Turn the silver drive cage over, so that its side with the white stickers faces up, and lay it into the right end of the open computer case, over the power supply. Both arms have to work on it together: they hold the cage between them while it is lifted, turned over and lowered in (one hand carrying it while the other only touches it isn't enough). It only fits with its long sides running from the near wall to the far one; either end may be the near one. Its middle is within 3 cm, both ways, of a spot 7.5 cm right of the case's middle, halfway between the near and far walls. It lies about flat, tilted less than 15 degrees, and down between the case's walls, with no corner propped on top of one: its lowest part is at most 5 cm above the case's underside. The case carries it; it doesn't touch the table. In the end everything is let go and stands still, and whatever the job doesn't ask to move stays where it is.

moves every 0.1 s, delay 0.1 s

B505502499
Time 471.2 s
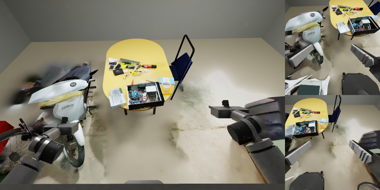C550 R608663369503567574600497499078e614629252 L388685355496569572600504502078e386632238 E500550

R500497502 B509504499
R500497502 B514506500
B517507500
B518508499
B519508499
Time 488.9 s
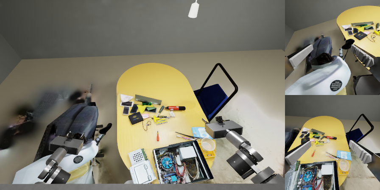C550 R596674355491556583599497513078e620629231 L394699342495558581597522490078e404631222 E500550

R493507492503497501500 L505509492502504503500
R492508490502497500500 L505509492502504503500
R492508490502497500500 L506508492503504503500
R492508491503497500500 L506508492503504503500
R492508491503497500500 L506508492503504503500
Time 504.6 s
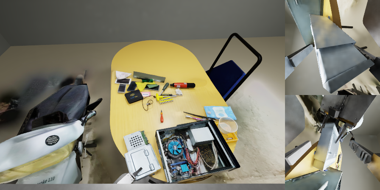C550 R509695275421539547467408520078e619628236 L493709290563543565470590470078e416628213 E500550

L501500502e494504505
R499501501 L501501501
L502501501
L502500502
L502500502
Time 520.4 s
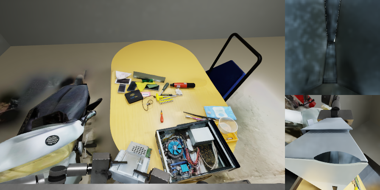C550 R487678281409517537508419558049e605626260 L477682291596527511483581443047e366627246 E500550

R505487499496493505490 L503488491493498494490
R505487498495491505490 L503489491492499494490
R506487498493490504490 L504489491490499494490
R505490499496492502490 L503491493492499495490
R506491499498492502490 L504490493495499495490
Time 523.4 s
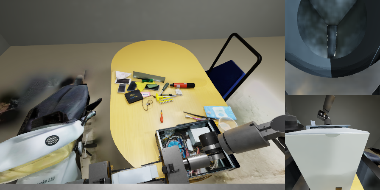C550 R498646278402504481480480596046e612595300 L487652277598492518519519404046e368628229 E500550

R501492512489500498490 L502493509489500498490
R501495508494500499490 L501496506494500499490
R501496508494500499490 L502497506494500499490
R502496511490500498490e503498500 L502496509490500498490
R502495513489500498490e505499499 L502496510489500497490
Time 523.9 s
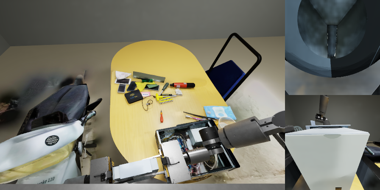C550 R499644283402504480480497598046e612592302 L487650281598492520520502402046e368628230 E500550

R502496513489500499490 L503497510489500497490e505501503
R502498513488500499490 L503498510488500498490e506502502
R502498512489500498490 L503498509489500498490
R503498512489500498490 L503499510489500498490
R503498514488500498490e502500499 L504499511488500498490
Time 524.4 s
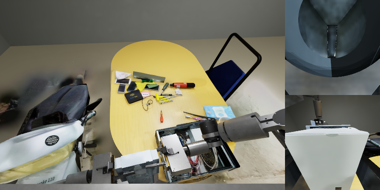C550 R500643290402504479480522596046e612590303 L489649286597492522519477405046e370629233 E500550

R503498513489500498490e503502498 L504499511489500498490
R503499512489500498490 L504499510489500498490
R503499513488500498490 L504499511488500498490e506502504
R503498513488500499490 L504498511489500498490e507502502
R504498513489500499490e501503498 L505498510489500497490
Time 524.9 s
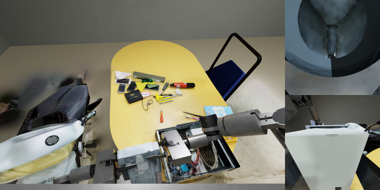C550 R502643296402504478482542589046e611589304 L491649292597493523518457411046e371630237 E500550

R504499513488500498490e503503497 L504498510489500497490
R504499513488500498490 L504498510489500498490
R504498512489500498490 L505498510489500498490
R504498511490500498490 L505498510490500498490
R503498510490500499490 L504499509491500498490
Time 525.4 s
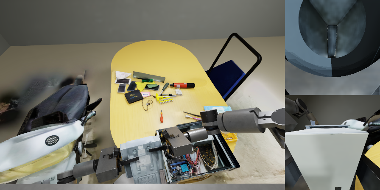C550 R504643303403503478484560578046e611590303 L493648297597494525516439422046e373630241 E500550

R503499508492500499490e500504497 L503499508492500499490e506501501
R503499508493500499490e502504497 L503499507493500499490e506501499
R503499507493500499490 L503499506494500499490
R502498506493500499490 L503498506494500499490
R502498506494500499490 L503499506494500499490
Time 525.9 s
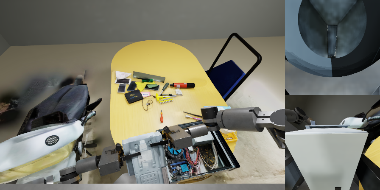C550 R505643307403503477486571569046e610591303 L495647301597495525514428432046e376630243 E500550

R502499506494500499490 L502499505495500499490
R502499506495500500490 L502499504495500499490
R501499504496500500490 L502499503497500499490e505501497
R501499503496500500490 L501499503497500499490e506501496
R501498503496500500490 L502499503497500499490
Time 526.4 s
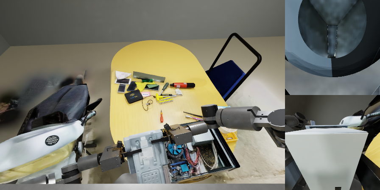C550 R506643310403502477487577563046e608591303 L496647303596495526513423438046e377631245 E500550

R501498503497500500490 L502499503497500500490
R501498503497500500490 L501499503497500500490
R501498503497500499490 L501499503497500499490
R501499503497500499490 L501499502497500499490
R501499503e502503498 L501499502
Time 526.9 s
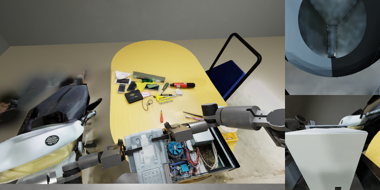C550 R507643312403502477488580559046e608591303 L496647305596495526512419442046e378631245 E500550

R501498502497500500490e502504497 L501500502498500500490e504501496
R501499502 L501500502497500500490e505501496
R501499502498500500490 L502500501
R501499502497500500490 L501500501498500499490
R501499502 L501499502497500499490
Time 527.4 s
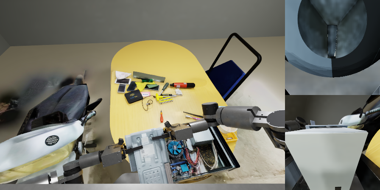C550 R507643313403502477488582556046e608592302 L497647306596496526511417445046e379631245 E500550

R500498502497500500490 L501499502
R501498502 L501499502498500500490
R501498502497500500490 L501499502498500500490
R500499502 L501500502498500500490
hold
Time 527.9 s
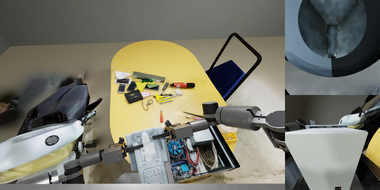C550 R508643314403502477489584553046e607592302 L497646307596496527511415448046e379631246 E500550

Le503501496
Le503501495
hold
hold
hold
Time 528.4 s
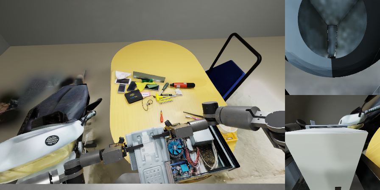C550 R508643314403502477489584553046e607592302 L497647307596496527511415448046e380631245 E500550

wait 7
B501495501
B501490503
B502485504
B502482504
B503480505
B503480505
B503480505
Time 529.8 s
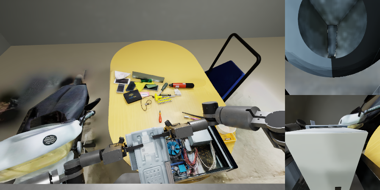C550 R508643314403502477489584553046e607592302 L497647307596496527511415448046e380631245 E500550

B503480505
B503480505
B503480505
B503480505
B503480505
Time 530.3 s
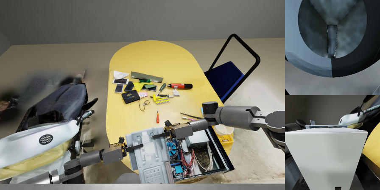C550 R508643314403502477489584553046e607592302 L497647307596496527511415448046e380631245 E500550

B504480505
B504480505
B504480505
B503480505
B503480505
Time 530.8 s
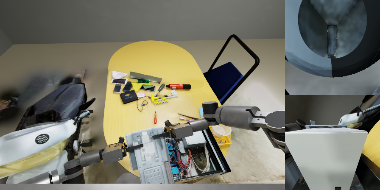C550 R508643314403502477489584553046e607592302 L497647307596496527511415448046e380631245 E500550

B503480505
B503480505
B503480505
B503480505
B503480505
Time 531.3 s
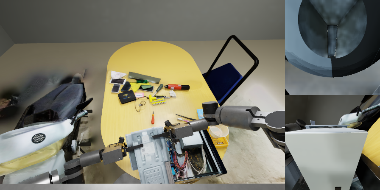C550 R508643314403502477489584553046e607592302 L497647307596496527511415448046e380631245 E500550

B503480505
B503480505
B504480505
B504480505
B504480505
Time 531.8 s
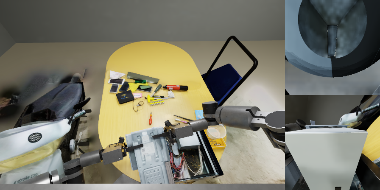C550 R508643314403502477489584553046e607592302 L497647307596496527511415448046e380631245 E500550

B503480505
B503480505
B503480505
B503479505
B503479505
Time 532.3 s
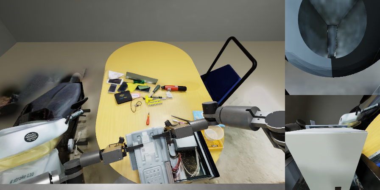C550 R508643314403502477489584553046e607592302 L497647307596496527511415448046e380631245 E500550

B503479505
B503480505
B503480505
B503480505
B503480505
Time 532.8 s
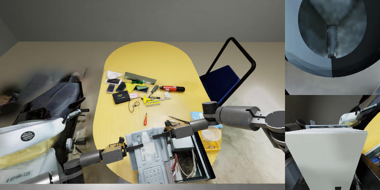C550 R508643314403502477489584553046e607592302 L497647307596496527511415448046e380631245 E500550

B503480505
B504480505
B504480505
B504480505
B503480505
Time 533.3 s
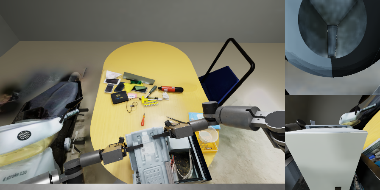C550 R508643314403502477489584553046e607592302 L497647307596496527511415448046e380631245 E500550

B503480505
B503480505
B503480505
B503480505
B503480505
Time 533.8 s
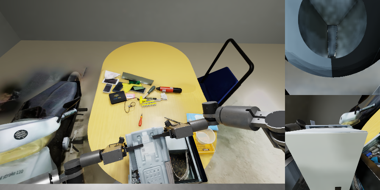C550 R508643314403502477489584553046e607592302 L497647307596496527511415449046e380631245 E500550

B503480505
B503480505
B503480505
B503479505
B503479505
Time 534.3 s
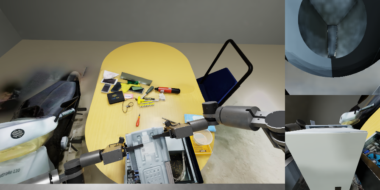C550 R508643314403502477489584553046e607592302 L497647307596496527511415449046e380631245 E500550

B503479505
B503480505
B503480505
B503480505
B503480505
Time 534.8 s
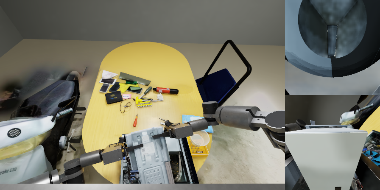C550 R508643314403502477489584553046e607592302 L497647307596496527511415449046e380631245 E500550

B504480505
B504480505
B504480505
B503480505
B503480505
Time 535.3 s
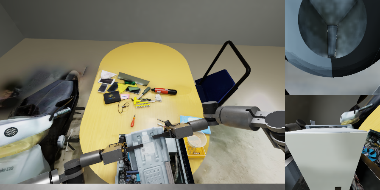C550 R508643314403502477489584553046e607592302 L497647307596496527511415449046e380631245 E500550

B503480505
B503480505
B503480505
B503479505
B503479505
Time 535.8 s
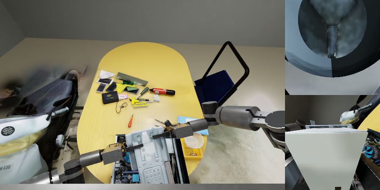C550 R508643314403502477489584553046e607592302 L497647307596496527511415449046e380631245 E500550

B503479505
B503480505
B503480505
B503480505
B503480505
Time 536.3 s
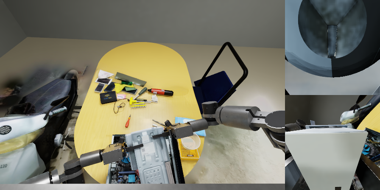C550 R508643314403502477489584553046e607592302 L497647307596496527511415449046e380631245 E500550

B503480505
B503480505
B503480505
B503480505
B503480505
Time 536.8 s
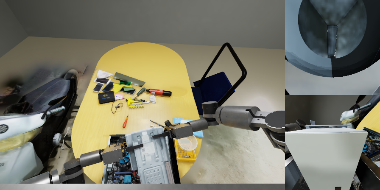C550 R508643314403502477489584553046e607592302 L497647307596496527511415449046e380631245 E500550

B503480505
B503480505
B503479505
B503479505
B503479505
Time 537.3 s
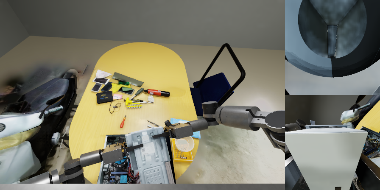C550 R508643314403502477489584553046e607592302 L497647307596496527511415449046e380631245 E500550

B503480505
B503480505
B503480505
B503485504
B502489503
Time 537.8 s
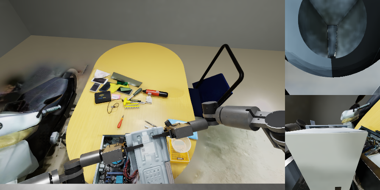C550 R508643314403502477489584553046e606592302 L497647307596496527511415449046e380631245 E500550

B501494501
hold
hold
hold
hold
R498501504498501501506 L497501503498501500490
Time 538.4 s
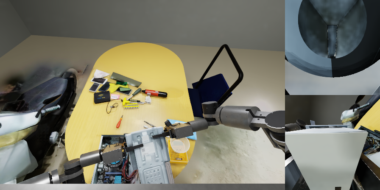C550 R508643314403502477489584553046e606593302 L497647307596496527511415449046e380631245 E500550

R495503507497502501500 L494502507497502501490
R494505507498503501500 L493503508497502502490
R495506507499503500500 L493503508496502502490
R496506506499504498508 L494504507497502501490
R496506506500505497500 L495504507497502501490
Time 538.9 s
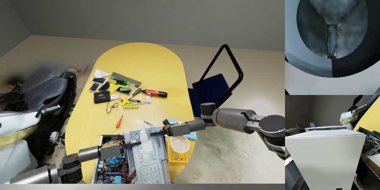C550 R505645318402500482492587548048e604596300 L494648310597500523511413452046e377629251 E500550

R497507506500505497509 L496503507497502502490
R498507506500504497500 L496504507497502502490e499498506
R499508506499504496514 L496505506497501501490e501499504
R499508506499505496496 L496505506497501501490
R499509506500505497491 L496504506497502501490
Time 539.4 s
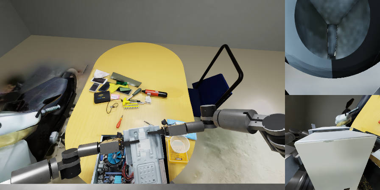C550 R503648321401505490500589545056e606595301 L493651313598504520512412455046e376628255 E500550

R499508505500504497500 L497504506497502501490
R500509504499504496500 L498506505497502501490
R500510505499504496500 L497506505497501502490
R500510505499504496514 L497506505497501502490e503499504
R501510504499504496496e508504496 L498507505497502501490e505499504
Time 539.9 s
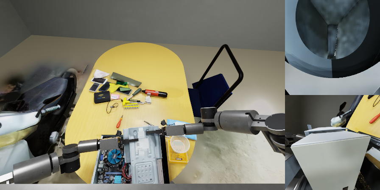C550 R503653323401511498509590542061e608595301 L491654315598507516513410459046e375626261 E500550

R501510503500504496491e509504496 L499507505497502501490
R501510503500504496500 L499506505496502501490
R502511503499504496500 L499507504497502502490
R502511503499504496500 L499507504497501501490
R502512503499504496500 L499508504497501501490e507500504
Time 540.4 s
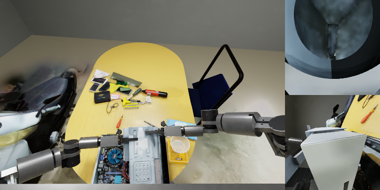C550 R503657325402517505518591538062e610596300 L491658317599510512514408462047e377625265 E500550

R503513503499504496500 L500508504497502502490
R504513502499504496509 L500509504497502502490
R504513502499504496500 L500509503497501501490
R504513501498503495509 L501509503497501501490
R503513501498503495500 L501509503497502501490
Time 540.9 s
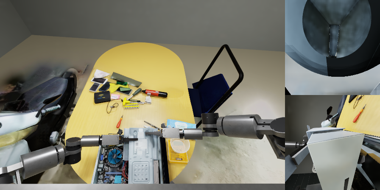C550 R504663326404524511527591532066e612597299 L491664318599514509516407467048e380625268 E500550

R504512501499503496500e505506494 L501508503498502501490
R504511501499503497500e505507493 L502507502498501501490
R503508500499502498500 L502505501e508501500
R502508500500502497508 L501505502498501501490
R503509500499502497500 L501506501
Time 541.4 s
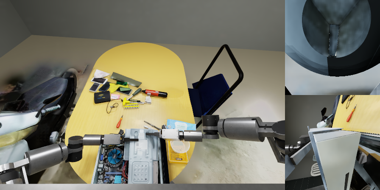C550 R505669327406530515533590527069e613598297 L491668319599516506517406469048e384624271 E500550

R503508500499502498500 L501505501498501501490
R502508499500501497500 L501505501
R502507499500501497500 L500505501
R502507498500501497500 L500504500
R502506499 L501503500
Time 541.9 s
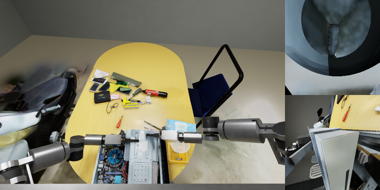C550 R506672326408535518538589524071e614599297 L491671319598517504518406471048e386623272 E500550

R501505499501500497507 L500503500
R501505499501500497500 L500503500
R501504499501500497500 L500503500
R501504499 L500502500
R501504499501500498500e502503497 L500502500
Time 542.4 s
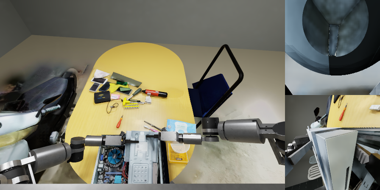C550 R507675326410539519542588523073e614599297 L491674319598518504518406471048e388624273 E500550

R501504499 L500502500
R501502499
R501502499501500498500 L500500500
R501503499 L500501500
R501503499501500498500 L500501500
